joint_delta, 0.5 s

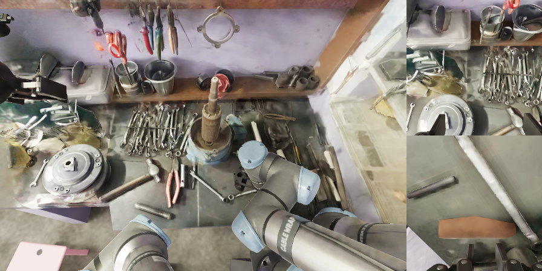R joints -47 -79 -149 -69 79 -21, 237 -278 28, -19 -43 -88, 92 -40 0, 28. L joints -44 -54 -110 -85 70 42, 378 319 431, 48 1 -88, 1 -100 0, 87. Camera 76 -1 771, 51 -4 -86, -4 -100 2

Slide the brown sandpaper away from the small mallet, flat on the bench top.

R497493496512499499499 L500500500500500500501
